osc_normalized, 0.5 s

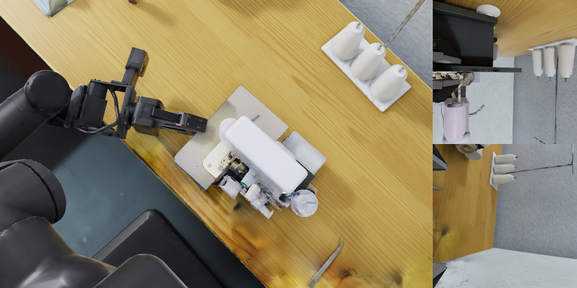R 252 -226 169, 95 15 -28, 16 -99 2, 107. L 304 222 106, 60 -80 1, -1 1 100, 22. Camera 165 18 1053, 15 16 -98, 74 -67 0

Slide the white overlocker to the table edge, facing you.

[0.000, 0.000, 0.000, 0.000, 0.000, 0.000, -1.00, 0.004, 0.004, 0.000, -0.002, -0.004, 0.004, 0.57]
